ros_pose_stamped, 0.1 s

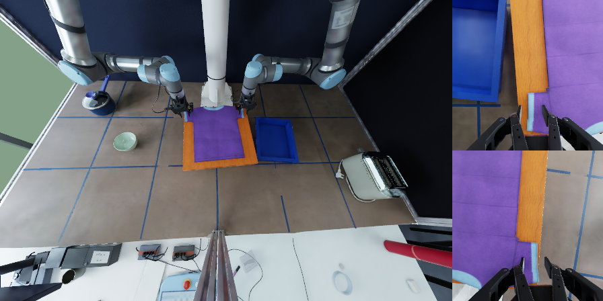R 276 -214 120, 0 -1 -100, 15 -99 0, 49. L 253 185 121, 1 0 -100, -1 -100 0, 50. Camera 861 -1 815, -41 7 -91, 5 100 5
right_pose: {position: {x: 0.2761, y: -0.2142, z: 0.1199}, orientation: {x: 0.997, y: 0.076, z: -0.001, w: 0.002}}
right_gripper: {position: 0.0494}
left_pose: {position: {x: 0.2534, y: 0.1847, z: 0.1213}, orientation: {x: -1.000, y: 0.005, z: -0.004, w: 0.001}}
left_gripper: {position: 0.0502}

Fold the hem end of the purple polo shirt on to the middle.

right_pose: {position: {x: 0.2771, y: -0.2133, z: 0.1161}, orientation: {x: 0.997, y: 0.076, z: 0.000, w: 0.002}}
right_gripper: {position: 0.0462}
left_pose: {position: {x: 0.2534, y: 0.1847, z: 0.1165}, orientation: {x: -1.000, y: 0.004, z: -0.003, w: 0.001}}
left_gripper: {position: 0.0457}
